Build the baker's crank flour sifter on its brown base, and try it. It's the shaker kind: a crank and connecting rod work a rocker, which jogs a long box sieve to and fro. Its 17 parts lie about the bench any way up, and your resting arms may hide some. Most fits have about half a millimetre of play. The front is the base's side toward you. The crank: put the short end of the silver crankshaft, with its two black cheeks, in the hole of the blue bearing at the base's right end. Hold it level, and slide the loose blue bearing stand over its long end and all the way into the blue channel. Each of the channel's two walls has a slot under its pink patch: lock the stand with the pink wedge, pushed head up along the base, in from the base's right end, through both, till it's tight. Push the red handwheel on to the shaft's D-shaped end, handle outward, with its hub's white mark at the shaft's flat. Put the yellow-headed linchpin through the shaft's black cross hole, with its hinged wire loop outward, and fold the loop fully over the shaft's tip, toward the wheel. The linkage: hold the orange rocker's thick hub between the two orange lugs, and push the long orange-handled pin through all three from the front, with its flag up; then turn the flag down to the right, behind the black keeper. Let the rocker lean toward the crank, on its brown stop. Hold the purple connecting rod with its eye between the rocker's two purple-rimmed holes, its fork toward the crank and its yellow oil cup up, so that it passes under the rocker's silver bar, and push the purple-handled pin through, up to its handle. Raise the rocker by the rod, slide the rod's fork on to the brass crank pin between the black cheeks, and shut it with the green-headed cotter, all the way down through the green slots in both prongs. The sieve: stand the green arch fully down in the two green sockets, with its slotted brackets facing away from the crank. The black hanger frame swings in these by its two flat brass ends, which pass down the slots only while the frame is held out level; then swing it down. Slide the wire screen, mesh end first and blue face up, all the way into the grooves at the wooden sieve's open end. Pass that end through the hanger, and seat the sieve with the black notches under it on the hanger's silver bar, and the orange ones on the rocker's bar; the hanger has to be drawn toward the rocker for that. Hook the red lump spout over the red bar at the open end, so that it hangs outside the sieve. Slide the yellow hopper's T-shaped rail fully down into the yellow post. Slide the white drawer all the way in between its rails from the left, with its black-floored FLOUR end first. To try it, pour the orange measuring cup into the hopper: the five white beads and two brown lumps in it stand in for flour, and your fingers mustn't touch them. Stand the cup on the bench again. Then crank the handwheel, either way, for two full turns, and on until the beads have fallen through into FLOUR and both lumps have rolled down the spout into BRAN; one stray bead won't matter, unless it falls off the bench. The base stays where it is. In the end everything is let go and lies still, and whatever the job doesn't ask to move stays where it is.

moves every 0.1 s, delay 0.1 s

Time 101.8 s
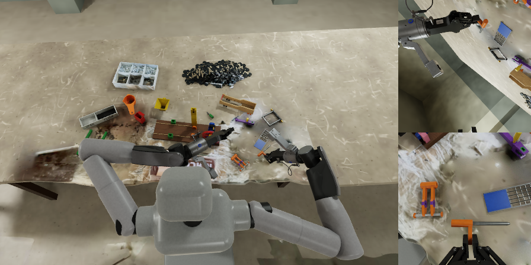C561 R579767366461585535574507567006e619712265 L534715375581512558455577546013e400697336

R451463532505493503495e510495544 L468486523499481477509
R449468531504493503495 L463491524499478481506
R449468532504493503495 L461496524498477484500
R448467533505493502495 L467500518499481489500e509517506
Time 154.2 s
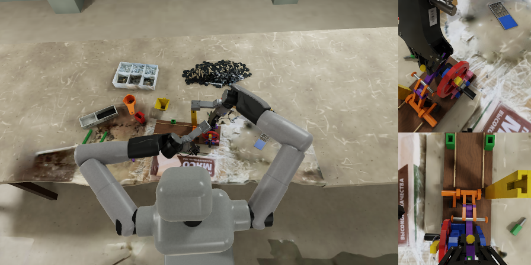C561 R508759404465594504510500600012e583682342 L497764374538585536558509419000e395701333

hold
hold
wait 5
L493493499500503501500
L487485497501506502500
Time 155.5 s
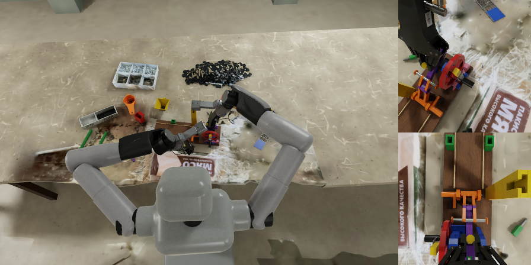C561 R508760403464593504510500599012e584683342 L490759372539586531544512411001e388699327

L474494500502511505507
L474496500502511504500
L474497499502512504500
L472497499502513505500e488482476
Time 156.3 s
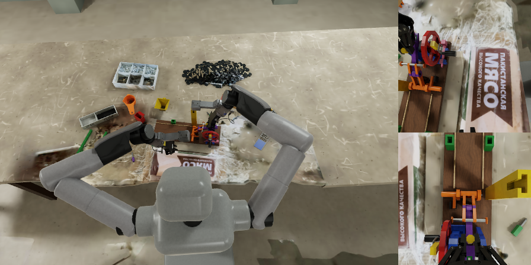C561 R508760403464593504510500599012e584683342 L468756369538591518499520402011e378691308

L450500500503524508507
L451501501503524508500
L452503501503524508500
L454504501503523508500
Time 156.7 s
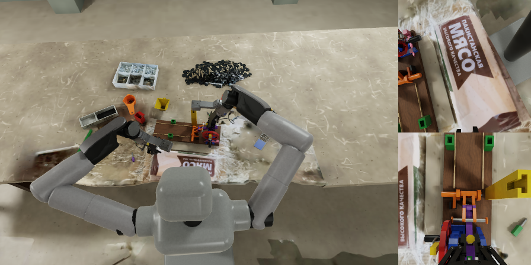C561 R508760403464593504510500599012e584683342 L449757367531595508459521411018e374692300

L453505500503524508500
L452506500503525508500
L451509500504526508510
L450510500504526509510
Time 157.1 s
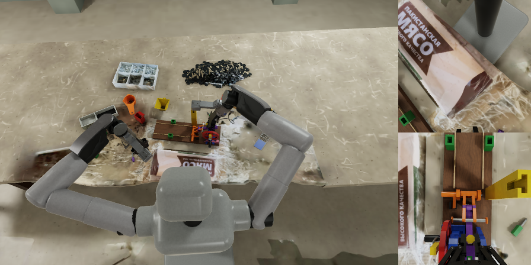C561 R508760403464593504510500599012e584683342 L430760365522598502426518435020e373691296

L454514499503524508506
L457518499503523508500
L471521499502515505500
L484523498500508502500
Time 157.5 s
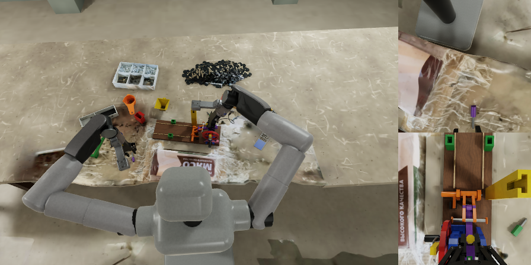C561 R508760403464593504510500599012e584683342 L413766364510599501407510465027e372691293

L494514498499504501500
L498506499
hold
hold
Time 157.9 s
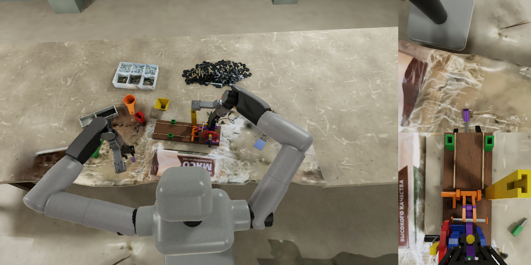C561 R508760403464593504510500599012e584683342 L410770364509600500405508471027e372693293

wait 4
L500504500499499501500
L501508500
L502514500496498502500
L502518500495498503500
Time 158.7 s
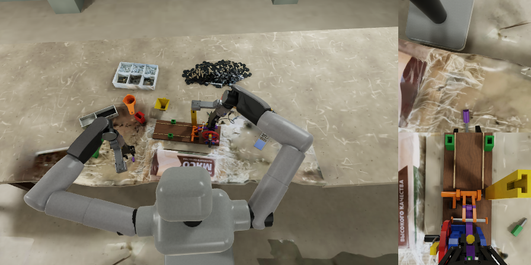C561 R508760403464593504510500599012e584683342 L410772364508600498405507469027e372692295

L501520499495498504500
L501521498495498504500
L501520498497498502491
L500518498499499501491e499510505
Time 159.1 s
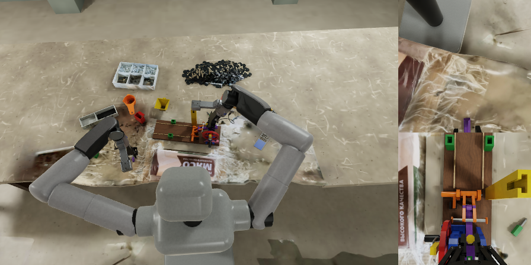C561 R508760403464593504510500599012e584683342 L411780364503600493406501467026e374691301

L500515497499500500493e498511501
L501512497
L500506498
L500502499
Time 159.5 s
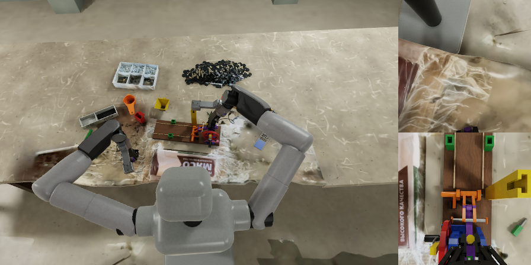C561 R508760403464593504510500599012e584683342 L411785364503600492406500467019e374694302

L500501500500499500492
L500501500500499500492
L500501500500500500485
L500501500500500500488
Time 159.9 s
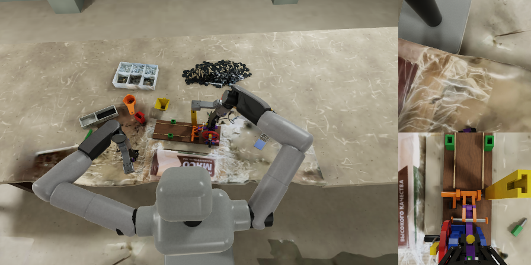C561 R508760403464593504510500599012e584683342 L411785364503600492406500466012e374694302

L500501500500500500490
L500500500500500500490
L500500499500500500490
L500501499
L500501499
L500500499
L500500499
L500493499
L500486499
L500481501503499499490
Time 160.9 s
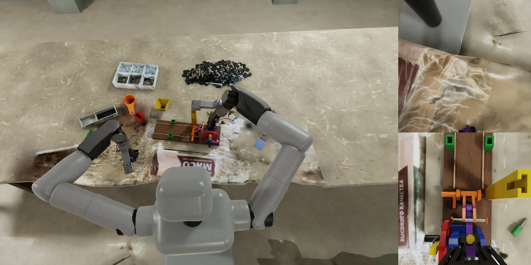C561 R508760403464593504510500599012e584683342 L411784363503600491406500466011e374694301

L500479501507499499490
L501481501507499498490
L501483501506500498490
L500490501503500499490
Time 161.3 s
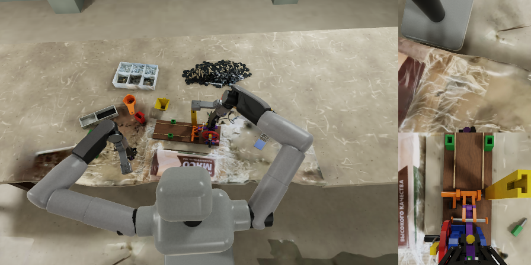C561 R508760403464593504510500599012e584683342 L411777364504600499406504466011e372694296

L500496500
hold
hold
L506491501501501499490
L512483503501502498490
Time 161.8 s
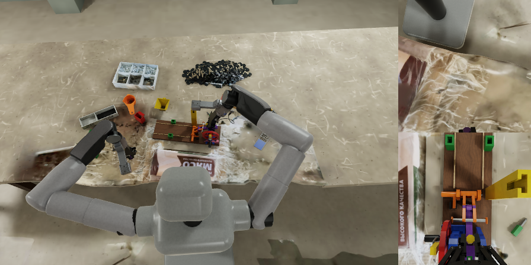C561 R508760403464593504510500599012e584683342 L411775364505600500406505466011e372694295

L532481508504505495490
L548484512506508493490
L561491511505510490490
L565497511504511488490
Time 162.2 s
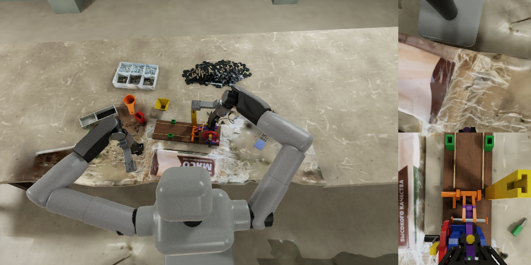C561 R508760403464593504510500599012e584683342 L426768368514599506405515474011e373692298

L567502509503512486490
L568504508502512486490
L567506508501512485490
L567506508500512484490e516521535
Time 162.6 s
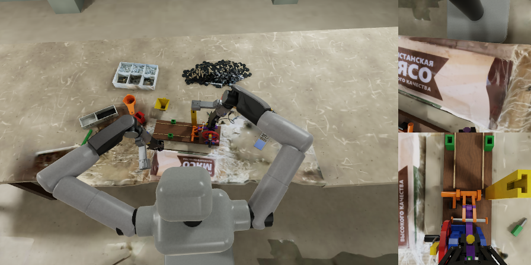C561 R508760403464593504510500599012e584683342 L454768373535593507407536491011e379691310

L567507508498511482490e518529536
L570508508497510480490
L564508511496509482490
L560507513496509483490
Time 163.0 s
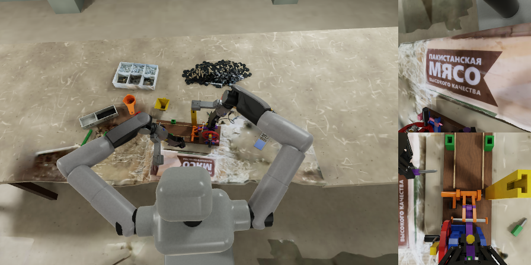C561 R508760403464593504510500599012e584683342 L481769378559581499419559505011e386699324

L543505518497505488490e527529527
L528504520497503493490e524524520
L513502514499501496490
L505501505
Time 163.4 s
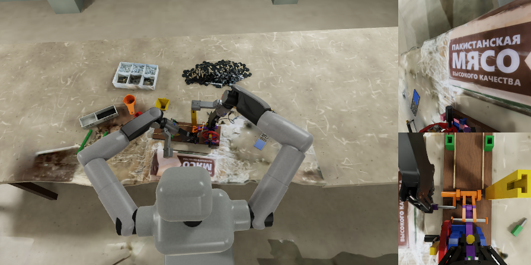C561 R508760403464593504510500599012e584683342 L496771385570571492430571509011e396708335

hold
hold
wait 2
L501500504
L501500507499500501490
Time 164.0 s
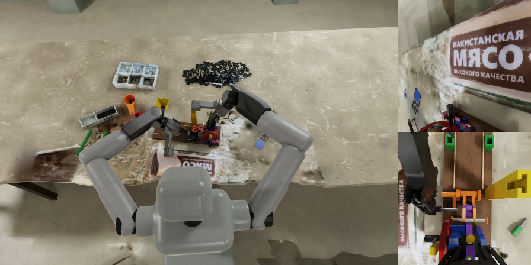C561 R508760403464593504510500599012e584683342 L497771386571570492430571509011e397709336

L501500505
hold
hold
hold
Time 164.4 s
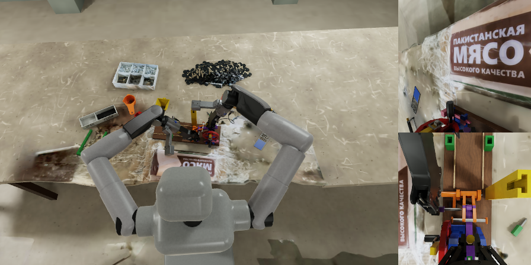C561 R508760403464593504510500599012e584683342 L497771387570571492430571508011e398709337

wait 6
L500500502
L501500504
L501500505
L501500504
L501500504
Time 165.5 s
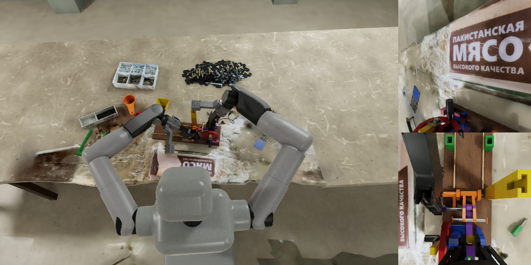C561 R508760403464593504510500599012e584683342 L497771389570571492430571508011e399709337

L501500504
L501500504
L501500504
L501500502
